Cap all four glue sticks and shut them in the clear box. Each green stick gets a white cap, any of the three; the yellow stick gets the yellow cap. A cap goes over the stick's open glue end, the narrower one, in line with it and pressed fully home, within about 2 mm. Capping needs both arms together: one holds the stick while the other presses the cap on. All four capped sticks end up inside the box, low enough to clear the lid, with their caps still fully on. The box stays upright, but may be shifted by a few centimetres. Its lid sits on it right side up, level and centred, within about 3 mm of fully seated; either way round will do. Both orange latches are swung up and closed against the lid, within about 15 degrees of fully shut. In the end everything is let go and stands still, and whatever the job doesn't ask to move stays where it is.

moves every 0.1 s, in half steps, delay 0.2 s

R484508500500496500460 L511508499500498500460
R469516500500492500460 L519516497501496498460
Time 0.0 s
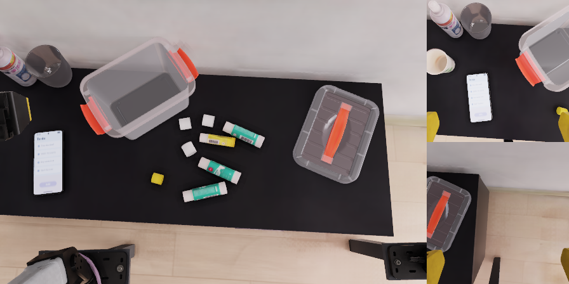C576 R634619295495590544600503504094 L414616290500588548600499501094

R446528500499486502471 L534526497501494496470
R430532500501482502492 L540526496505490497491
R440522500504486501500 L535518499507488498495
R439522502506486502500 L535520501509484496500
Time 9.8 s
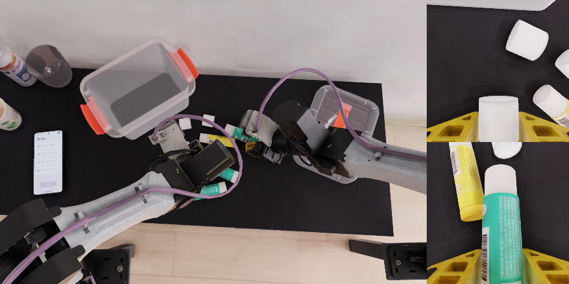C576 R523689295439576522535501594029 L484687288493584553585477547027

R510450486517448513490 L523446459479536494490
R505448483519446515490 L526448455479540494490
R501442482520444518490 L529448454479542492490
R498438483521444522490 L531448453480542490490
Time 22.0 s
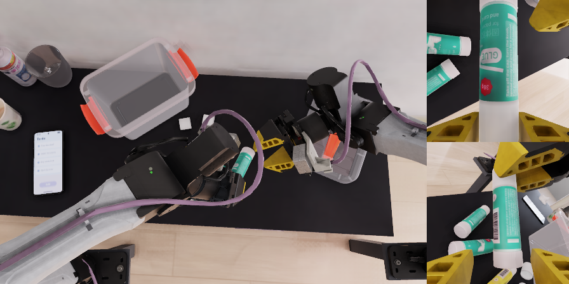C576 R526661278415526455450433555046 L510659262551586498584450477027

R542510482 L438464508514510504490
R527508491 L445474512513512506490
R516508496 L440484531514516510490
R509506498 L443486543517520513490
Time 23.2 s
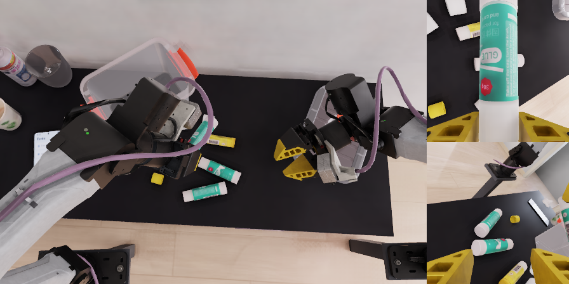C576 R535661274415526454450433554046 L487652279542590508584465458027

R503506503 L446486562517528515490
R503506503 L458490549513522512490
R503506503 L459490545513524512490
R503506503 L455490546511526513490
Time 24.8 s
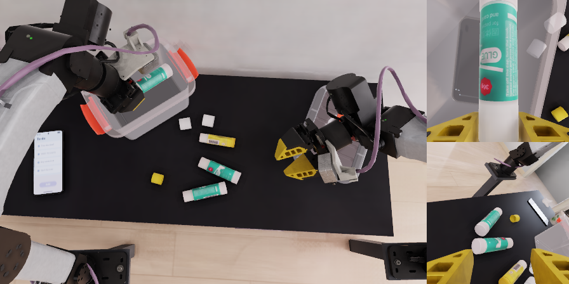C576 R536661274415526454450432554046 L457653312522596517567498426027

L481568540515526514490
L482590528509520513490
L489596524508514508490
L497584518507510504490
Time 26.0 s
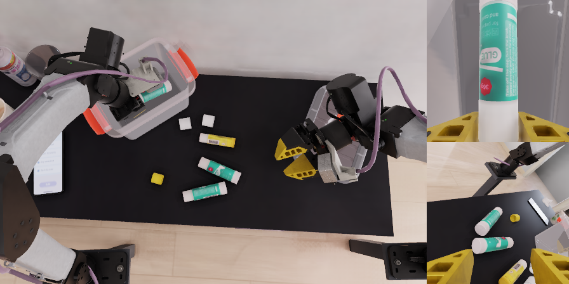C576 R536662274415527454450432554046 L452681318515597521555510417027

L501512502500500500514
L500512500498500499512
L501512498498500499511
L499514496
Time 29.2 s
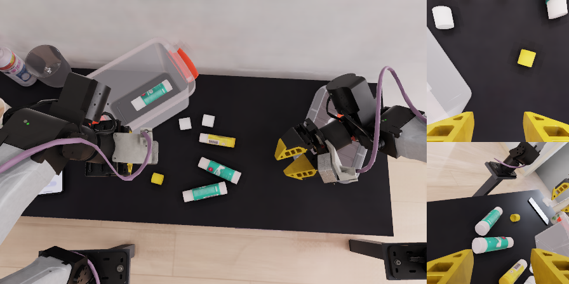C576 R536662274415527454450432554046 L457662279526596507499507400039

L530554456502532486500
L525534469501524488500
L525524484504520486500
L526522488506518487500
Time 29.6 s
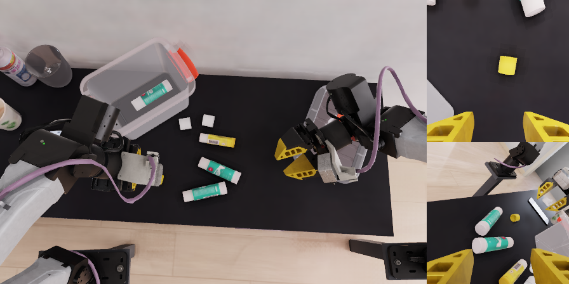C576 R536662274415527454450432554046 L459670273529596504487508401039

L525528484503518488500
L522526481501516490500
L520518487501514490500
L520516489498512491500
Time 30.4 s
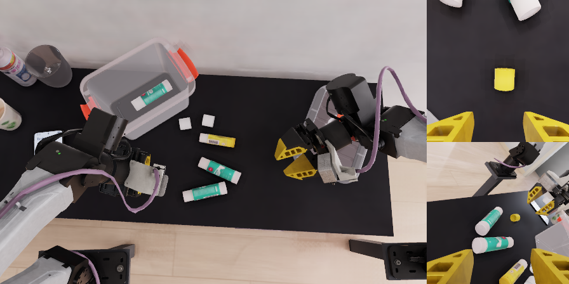C576 R536662274415527454450432554046 L461677272533594505477513404039

L514516485495506495500
L512510485495504495500
L510506484493504494500
L510504486493504494500
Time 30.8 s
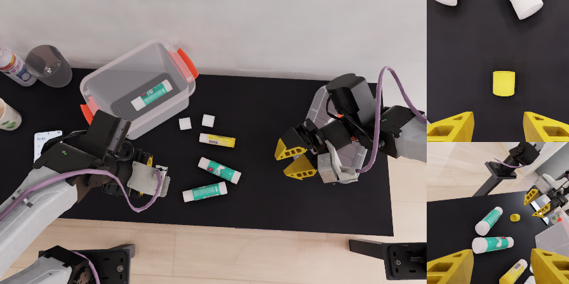C576 R536662274415527454450432554046 L462680272533594505476513404039

L509504484493504494500
L509504484493504494500
L509504484493504494500
L509504484493504494500
L509504484493504496500
L508504486493504496500
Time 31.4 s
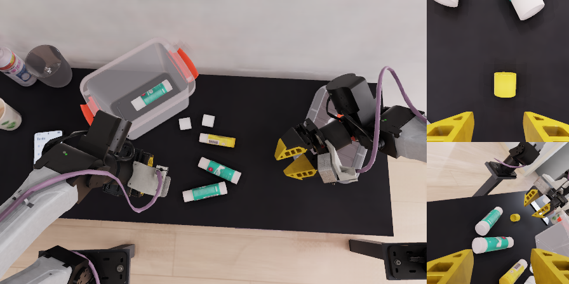C576 R536662274415527454450432554046 L462680272533594505476514404039

L505502489495502497500
L503502490
L503502490
L502502492
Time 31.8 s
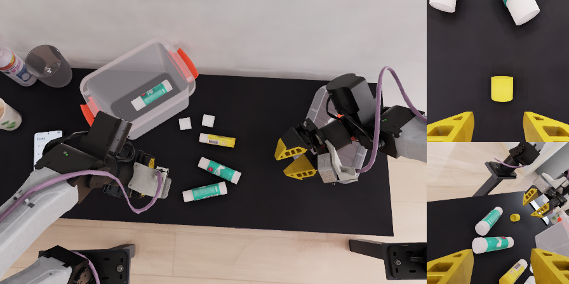C576 R536662274415527454450432554046 L463680271535594504475513404039

L500502492
L502502492
L500502492
L500502492
L500502492
L500502492
L500502492
L500502492
L500502494
L499502496
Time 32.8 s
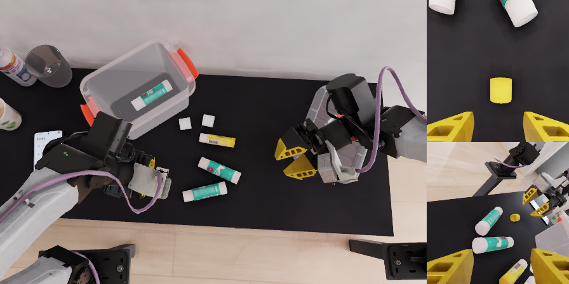C576 R536662274415527454450432554046 L463680271536593503475513404039

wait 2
R497504505497504497495
R492506508493508494495
R485510517489516487500
R480516521486522484500
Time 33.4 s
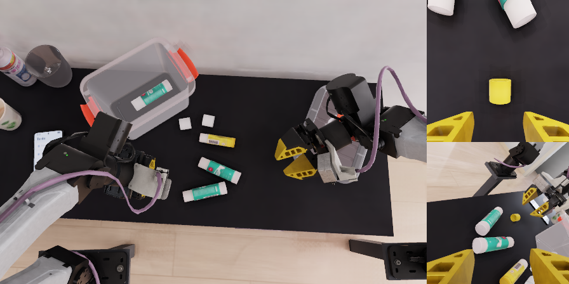C576 R535662274415527455450433555043 L463680270536593503475512404039

R474522526479530478500
R470526525474536474500
R469528529470540473500
R468528533469542475500
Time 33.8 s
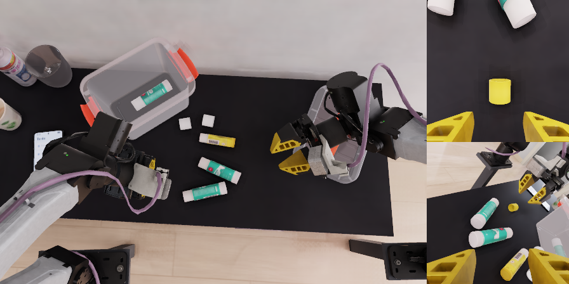C576 R533663278413531461451441565042 L463680270536593503475512404039

R468528535469544477500
R468530535470546480500
R468528533470548482500
R470528535470548482500
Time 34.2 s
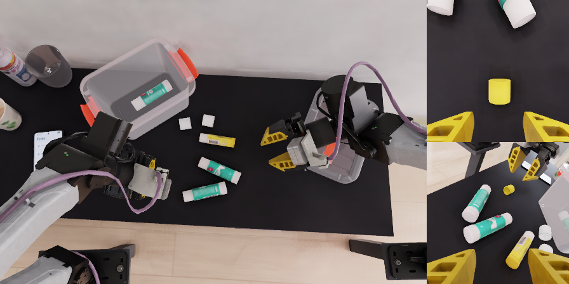C576 R528666282411537473458458581042 L463680270536593502475512404039

R469526537471550484500
R469526537471550486500
R467522539473550491500
R466518541475552493500
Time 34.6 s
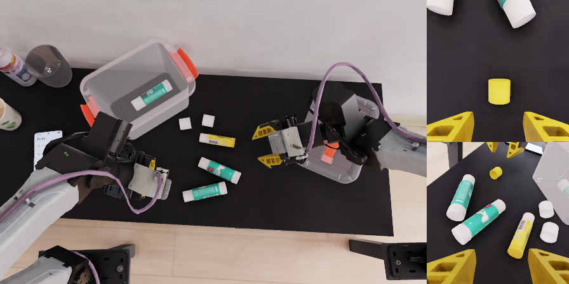C576 R524671285411544485473477594042 L463680270536593502475512404039

R466514541476550496500
R467510539480548499500
R467504537485544502500
R468500535491536504500
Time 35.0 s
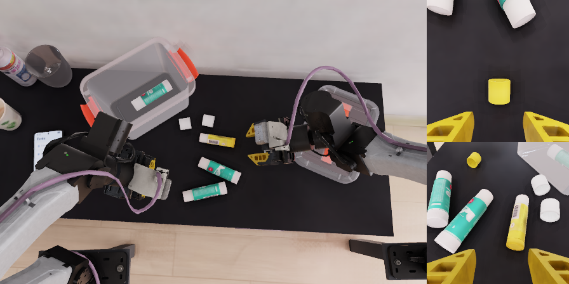C576 R520677288413550498494494600042 L463680270536593502475512404039

R473494532497528505500
R474490528502520507500
R477490523504512507500
R476492519508508508500
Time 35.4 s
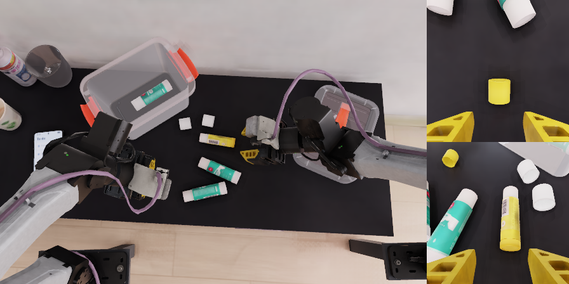C576 R517681291416553507510503599042 L463680270536593502475512404039

R477494517508504508500
R477492515510504509500
R480486513510502509500
R482478512510502511500
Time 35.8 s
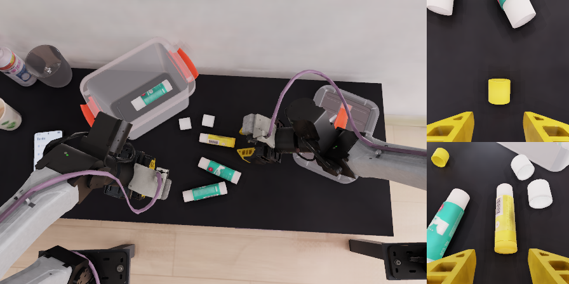C576 R516684292416554509513505599042 L463680270536593502475512404039

R482476512510502511500
R482476512510502511500
R485476510510502509500
R485478510510502509500
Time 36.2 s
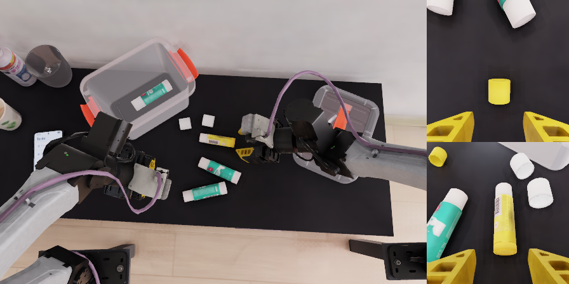C576 R515684292416554509514505599042 L463680270536593502475512404039

R485478510510500509500
R485478510510500509500
R485478510510500509500
R485480508510500509500
R487480509510500509500
R488482507511500507500
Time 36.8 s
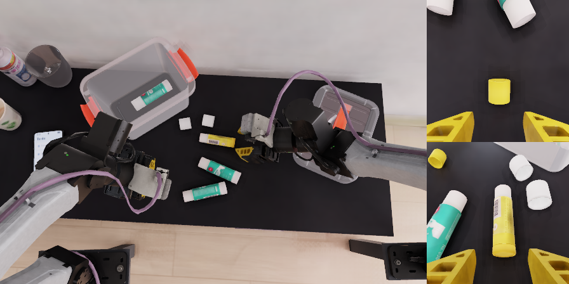C576 R515684292416553509514505599042 L463680270536593502475512404039

R490484506509500506500
R490486506507500506500
R490486506507500504500
R490486506507500504500
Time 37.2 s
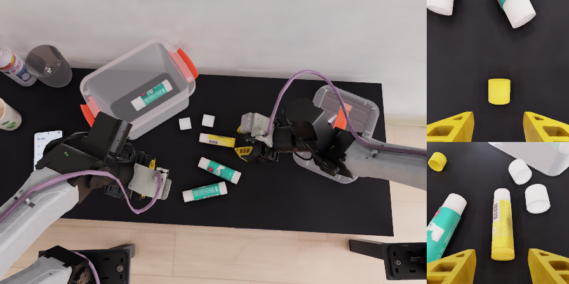C576 R514683293415552510514504599042 L463680270536593502475512404039

R492486506507500504500
R493488504507500504500
R493490504507500504500
R493490504507500504500
R493490504507500504500
R493490504507500504500
R493490504507500504500
R495490505505500503500
R497492503
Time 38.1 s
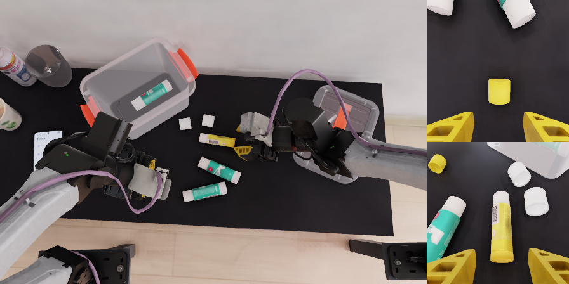C576 R514683293415551510514503599042 L463680270536593502475512404039

R497496503
R499496502
R499496502
R495504503 L502506501
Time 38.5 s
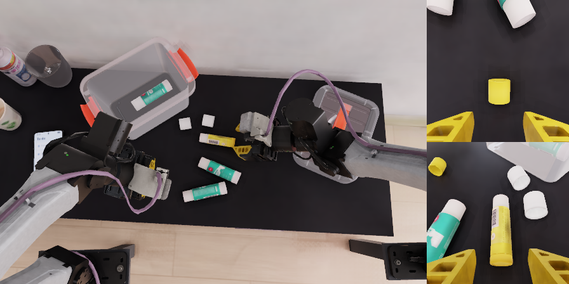C576 R513682293414550511514502599042 L463680270536593502475512404039

R491510502 L502514501499498502500
R485522502502502501500 L503528503
R481530503 L505538505501496502500
R476532504 L507544512503496503500
R473532507503504503500 L510544517505496503500
R475526508503504505500 L510540523508496502500
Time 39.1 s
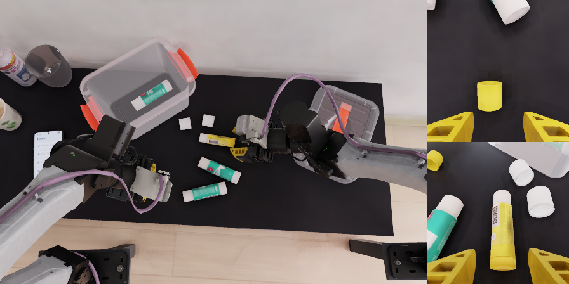C576 R511687293415551511514501599042 L463685268534594499474508404039

R477522508503504505500 L510534523510496501500
R483514510 L504532516508496502500
R485506510 L504524516508496502500
R492506506 L505510520508494502500
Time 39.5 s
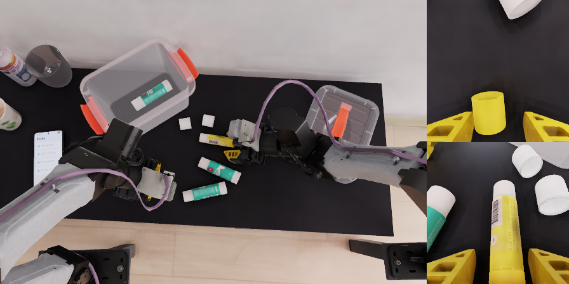C576 R508692293415550512514500599042 L464692269534594499474508404039

R498506501 L505506520508496502500
R500506500498502499460 L505506520510496503461
R502506499498502499460 L505506520510496503461
R502508499497502497478 L503506519508496502477
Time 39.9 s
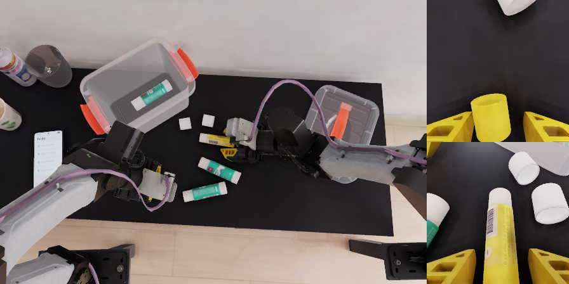C576 R506692294414549513515499599033 L464693269534594498475507404031

R502508499497502497478 L502506517508496502477
R502508499497502497478 L502506517508498502477
R513488497 L503486513508500500490
R524470496 L501466511507502498490
R534442480488500499490 L500442508511500497490
R540416465479500503490 L499420510514500495490
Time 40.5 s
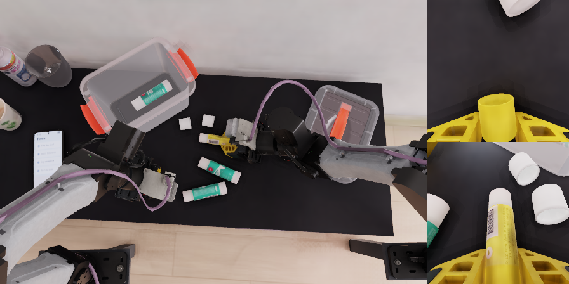C576 R506692294414549513515499599023 L465693269534594499475508404024

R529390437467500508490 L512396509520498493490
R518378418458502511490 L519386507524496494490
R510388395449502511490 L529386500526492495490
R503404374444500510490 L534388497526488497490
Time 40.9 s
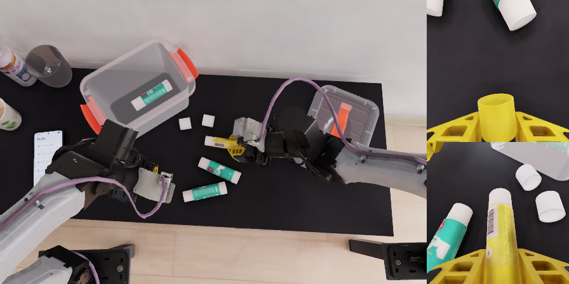C576 R510682290413549510516507598023 L465682269537593505475515405024

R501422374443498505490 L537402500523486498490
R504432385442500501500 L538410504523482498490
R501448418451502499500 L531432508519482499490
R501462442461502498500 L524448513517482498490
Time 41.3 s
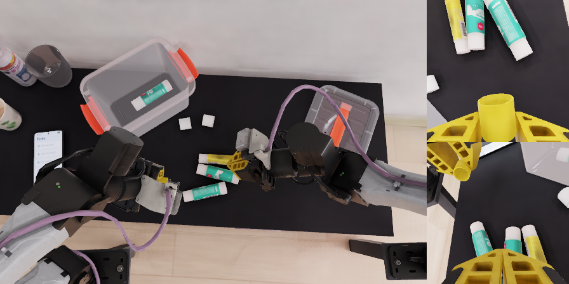C576 R508665273410544500514529595000 L472667266540590515474528407024

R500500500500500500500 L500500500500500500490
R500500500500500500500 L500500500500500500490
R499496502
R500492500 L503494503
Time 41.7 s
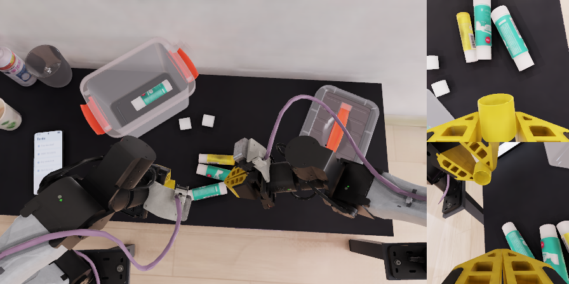C576 R506661265410543494514542590000 L476663265539590519475530408024

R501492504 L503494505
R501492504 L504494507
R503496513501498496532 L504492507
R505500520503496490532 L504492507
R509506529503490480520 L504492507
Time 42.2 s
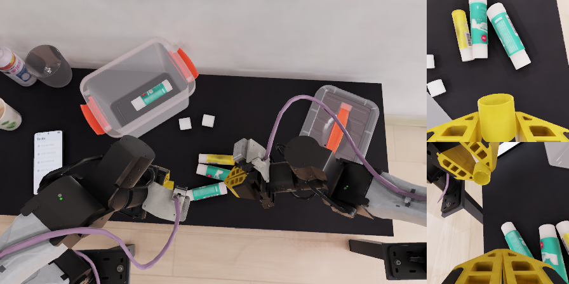C576 R506662265410544494514541590005 L475664264539591517475529408024

R515516535501486471500 L504492507
R524528542501480459500 L504492507
R533540540498476452500 L504492507
R540550536496472445500 L504492507
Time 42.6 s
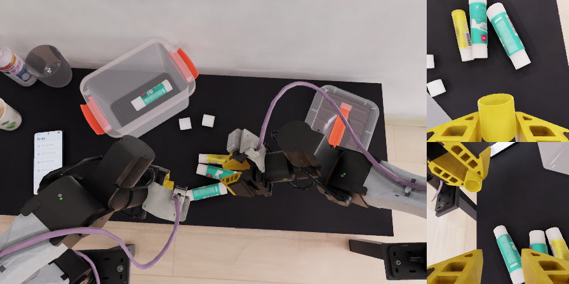C576 R505660270413549493514538591031 L475664264539591517475529408024

R548556529493470440500 L504492507
R554562523492468438500 L504494507
R557562517490468437500 L504494507
R561564510489470439500 L503494505
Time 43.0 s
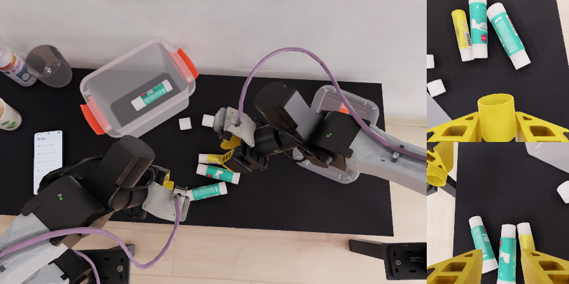C576 R504663281426566487513532594031 L475664264539591518475529408024

R562562506488472443500 L503494505
R561550496490480454500 L503494505
R556544490490484460500 L503494505
R551538487490486466500 L501494504
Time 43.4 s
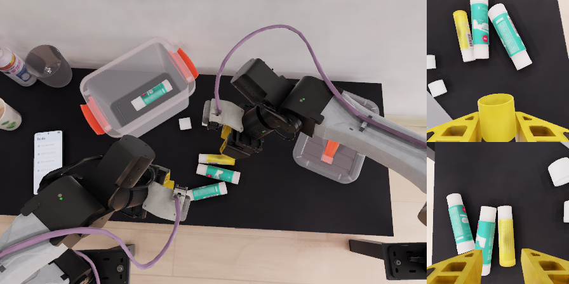C576 R506670287445581479507530595031 L475664265539590518475529408024

R539532494491488471500 L503494505
R536526491492490477500 L503494505
R535524487491494481500 L503494505
R531522484492496485500 L501494504
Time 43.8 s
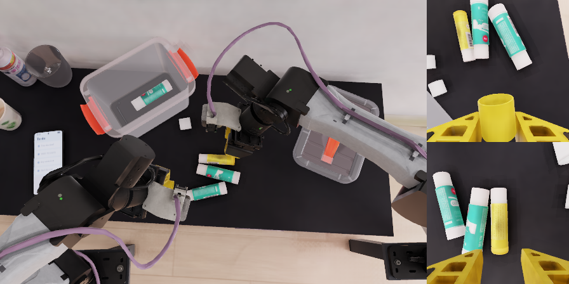C576 R508674288456586475505530595031 L475664265539590518475529408024

R524522486492498490500 L503494505
R520526487492498490500 L503494505
R520530487492498492500 L501494504
R520524489494498492500 L501494504
